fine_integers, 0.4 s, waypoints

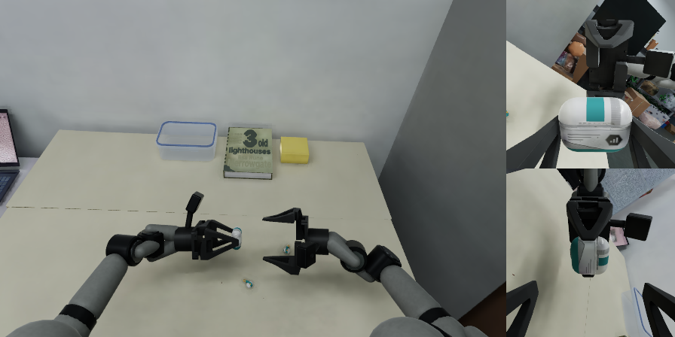R 445 -69 186, 16 98 -15, 61 3 79, 89. L 457 6 170, -4 -100 7, -79 7 61, 53. Camera -16 -10 849, 72 -3 -69, -1 -100 3
44485,-6950,18580,-8458,-20056,-18113,8899,45654,614,16981,13690,-7070,7031,5311

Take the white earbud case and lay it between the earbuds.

45664,-635,17580,-8454,-19931,-18214,6988,45654,594,17013,13678,-7067,7032,1250
